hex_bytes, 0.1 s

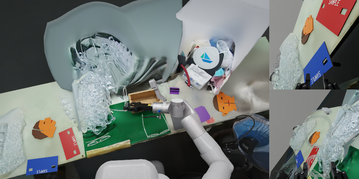R -42 935 359, -98 18 11, 21 73 65, 46. L -440 1088 20, -46 32 83, 46 88 -8, 27. Camera 1133, -1 90 44, 100 1 0

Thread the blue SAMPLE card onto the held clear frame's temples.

800800800800800800FE67FE80E80180A8067FFA29
